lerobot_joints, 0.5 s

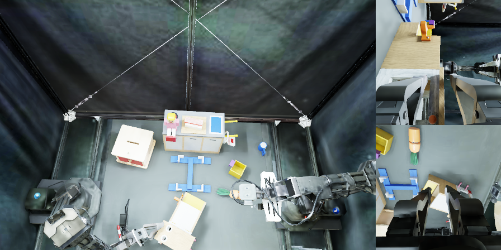R joints 9 -33 21 -2 87 10, -34 -238 293, -1 25 -97, -100 -1 0, 19. L joints -48 29 45 98 86 105, -96 92 99, 54 -84 -2, 2 -1 100, 31. Camera -214 14 1245, 44 -1 -90, 2 -100 2
{"right_j1.pos": 9.5, "right_j2.pos": -33.0, "right_j3.pos": 21.2, "right_j4.pos": -2.1, "right_j5.pos": 86.6, "right_j6.pos": 9.9, "right_grip.pos": 30, "left_j1.pos": -47.9, "left_j2.pos": 29.2, "left_j3.pos": 44.6, "left_j4.pos": 98.4, "left_j5.pos": 85.7, "left_j6.pos": 104.8, "left_grip.pos": 48}

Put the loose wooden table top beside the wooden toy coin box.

{"right_j1.pos": 9.5, "right_j2.pos": -33.0, "right_j3.pos": 21.1, "right_j4.pos": -2.1, "right_j5.pos": 86.6, "right_j6.pos": 10.0, "right_grip.pos": 30, "left_j1.pos": -47.4, "left_j2.pos": 28.8, "left_j3.pos": 44.8, "left_j4.pos": 98.3, "left_j5.pos": 86.3, "left_j6.pos": 105.6, "left_grip.pos": 40}
